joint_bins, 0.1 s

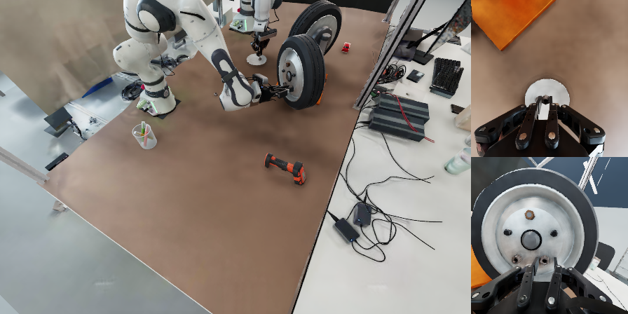R joints -12 31 23 -128 138 115 163, 636 -242 169, 68 73 0, 68 -63 39, 38. L joints -55 12 -1 -138 2 150 -24, 293 127 72, 0 0 -100, -51 -86 0, 21. Camera 853 -1130 863, -29 48 -83, 87 50 -2

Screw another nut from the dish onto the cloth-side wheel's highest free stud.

128 128 128 128 128 128 128 122 128 128 128 128 128 128 128 1
